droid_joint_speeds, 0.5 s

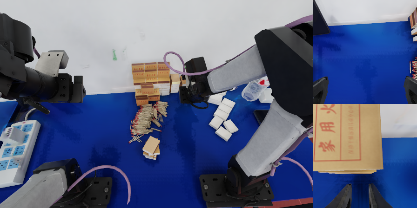R joints 16 98 40 0 6 10, 354 -143 21, 54 4 -84, 8 -100 0, 20. L joints 9 49 51 -59 4 7, 221 250 206, 55 1 -83, 1 -100 0, 87. Camera -86 7 546, 61 -2 -79, -3 -100 1

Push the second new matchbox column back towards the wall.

[0.00, 0.10, 0.08, 0.02, 0.00, 0.00, 0.78, 0.00, 0.00, 0.00, 0.00, 0.00, 0.00, 0.02]
